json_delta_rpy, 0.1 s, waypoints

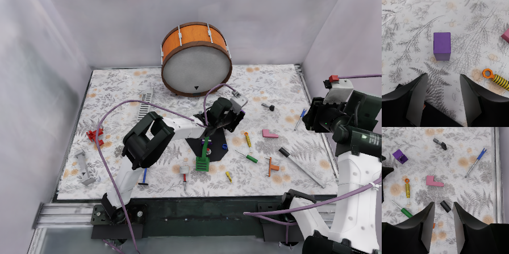R 256 -355 261, 82 1 -57, 1 -100 0, 25. L 386 -150 54, 56 -67 -50, -77 -64 0, 47. Camera -126 23 853, 51 2 -86, 0 -100 -2

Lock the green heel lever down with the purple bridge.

{"right": {"position": {"x": -0.5, "y": 0.0, "z": 0.1}, "rotation": {"roll": -0.1, "pitch": -0.2, "yaw": 0.1}, "grip": 0.29}, "left": {"position": {"x": 6.1, "y": -6.8, "z": -6.3}, "rotation": {"roll": 0.4, "pitch": 0.2, "yaw": 0.2}}}
